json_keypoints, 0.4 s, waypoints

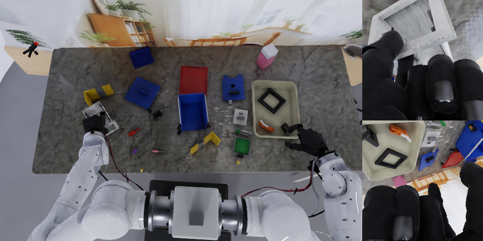R 298 -377 253, 23 78 -58, -94 34 8, 40, tips -18 -117 215, -6 -162 204, -25 -123 111, 3 -113 108, 6 -116 93. L 357 395 122, 28 -41 -87, 81 59 -2, 7, tips 25 147 191, 31 156 179, -4 137 98, 19 125 96, 23 129 78. Camera -14 32 1277, 34 2 -94, 4 -100 0
{"right": {"points": [270.0, -470.6, 322.1, 326.4, -387.2, 250.2, 269.8, -366.6, 255.1], "thumb": [-18.0, -117.0, 215.0], "index": [-6.0, -162.3, 204.3], "middle": [-24.9, -123.1, 111.4], "ring": [3.0, -113.3, 107.6], "little": [5.7, -116.4, 93.0]}, "left": {"points": [323.4, 444.0, 226.5, 367.8, 402.6, 122.1, 346.4, 386.9, 122.6], "thumb": [25.1, 147.3, 190.8], "index": [30.9, 155.5, 178.8], "middle": [-4.1, 137.0, 97.9], "ring": [19.2, 125.1, 96.3], "little": [22.9, 128.9, 78.4]}}

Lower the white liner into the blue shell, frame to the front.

{"right": {"points": [339.7, -395.2, 254.8, 372.7, -282.7, 215.5, 318.0, -274.5, 238.7], "thumb": [-18.1, -116.9, 215.0]}, "left": {"points": [360.5, 309.5, 300.7, 388.8, 255.0, 197.2, 371.2, 245.7, 199.2]}}
